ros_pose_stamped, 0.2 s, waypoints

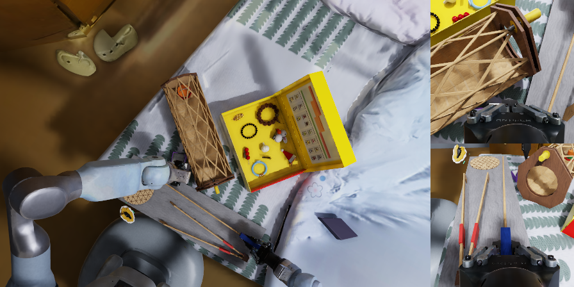R 368 -290 95, 6 75 -66, 100 -8 0, 18. L 475 35 113, 8 -24 -97, -96 -29 -1, 0. Camera 570 -40 1460, 5 3 -100, 49 -87 0
right_pose: {position: {x: 0.3682, y: -0.2903, z: 0.0948}, orientation: {x: -0.668, y: -0.619, z: -0.305, w: 0.280}}
right_gripper: {position: 0.0180}
left_pose: {position: {x: 0.4747, y: 0.0354, z: 0.1132}, orientation: {x: 0.796, y: -0.591, z: 0.107, w: 0.073}}
left_gripper: {position: 0.0000}

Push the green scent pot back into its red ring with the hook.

right_pose: {position: {x: 0.3818, y: -0.2806, z: 0.0823}, orientation: {x: -0.661, y: -0.620, z: -0.313, w: 0.286}}
right_gripper: {position: 0.0001}
left_pose: {position: {x: 0.4746, y: 0.0355, z: 0.1132}, orientation: {x: 0.796, y: -0.591, z: 0.107, w: 0.074}}
